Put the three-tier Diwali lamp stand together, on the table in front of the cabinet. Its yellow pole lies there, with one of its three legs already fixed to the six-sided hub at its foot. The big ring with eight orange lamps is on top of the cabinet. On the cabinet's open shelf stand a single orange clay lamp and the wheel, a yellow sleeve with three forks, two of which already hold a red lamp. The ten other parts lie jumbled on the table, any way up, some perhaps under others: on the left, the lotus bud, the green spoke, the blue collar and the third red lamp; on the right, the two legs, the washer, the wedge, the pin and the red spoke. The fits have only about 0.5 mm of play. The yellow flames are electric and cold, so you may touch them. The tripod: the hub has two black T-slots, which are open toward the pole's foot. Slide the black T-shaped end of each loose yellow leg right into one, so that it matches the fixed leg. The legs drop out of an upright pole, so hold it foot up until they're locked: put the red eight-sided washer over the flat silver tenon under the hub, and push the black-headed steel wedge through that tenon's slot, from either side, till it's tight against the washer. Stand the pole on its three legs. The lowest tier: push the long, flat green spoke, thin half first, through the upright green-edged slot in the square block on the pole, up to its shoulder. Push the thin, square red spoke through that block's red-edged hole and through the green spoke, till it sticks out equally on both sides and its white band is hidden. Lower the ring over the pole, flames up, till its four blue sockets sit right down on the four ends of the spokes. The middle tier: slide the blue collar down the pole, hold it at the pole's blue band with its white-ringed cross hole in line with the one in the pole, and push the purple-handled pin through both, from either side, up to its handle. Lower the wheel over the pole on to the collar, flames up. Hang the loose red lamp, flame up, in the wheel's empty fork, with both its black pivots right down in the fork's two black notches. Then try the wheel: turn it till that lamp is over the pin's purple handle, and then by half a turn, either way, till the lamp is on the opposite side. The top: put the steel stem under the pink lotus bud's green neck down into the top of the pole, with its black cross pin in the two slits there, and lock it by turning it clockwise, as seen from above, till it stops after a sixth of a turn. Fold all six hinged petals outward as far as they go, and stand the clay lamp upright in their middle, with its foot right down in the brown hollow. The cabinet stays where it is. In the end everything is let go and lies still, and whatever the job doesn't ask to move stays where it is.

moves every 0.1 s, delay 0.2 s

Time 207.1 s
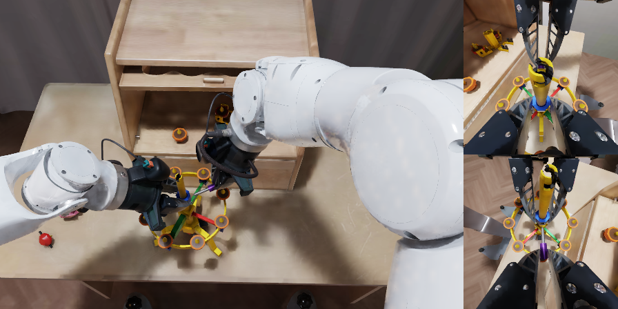C559 R491668331464593488464498593012e539555282 L478670326562575523536499407027e379598263

hold
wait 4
R499500499499500499490
R498500499
R496500499
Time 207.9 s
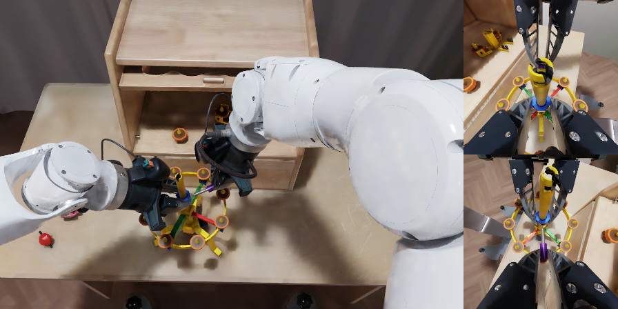C559 R490668331464593488464498593012e538555282 L478670326562575523536499407027e379598263

R495501498
R494501497
R493501497
R493501497
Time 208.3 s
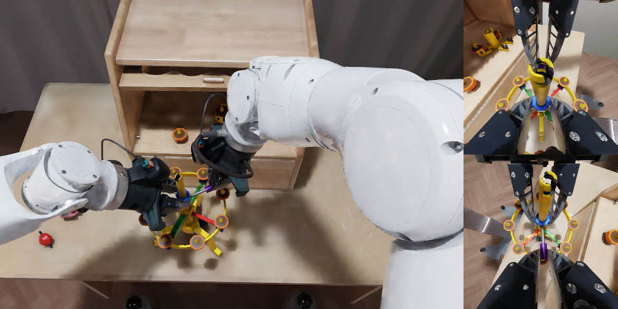C559 R489668331465593488464499593012e537555282 L477670326561576523536499407027e379598263

R491500496 L502499500
R488500495 L502498500
R488499495 L502498500
R500500500500500500490 L503497500
